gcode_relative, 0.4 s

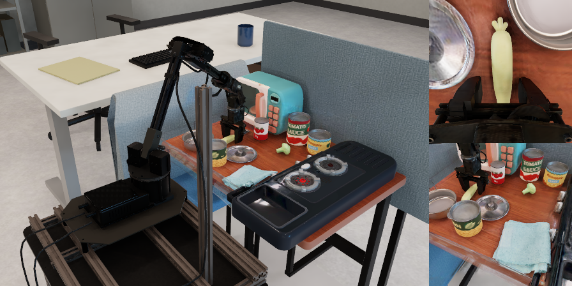R 356 121 16, -3 -2 -100, -10 99 -1, 41. Camera -392 -749 635, 54 69 -49, 79 -62 0

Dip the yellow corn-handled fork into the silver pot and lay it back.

G91 G1 X-0.1 Y0.2 Z-0.7 A0.0 B-0.2 C0.6 S0.0
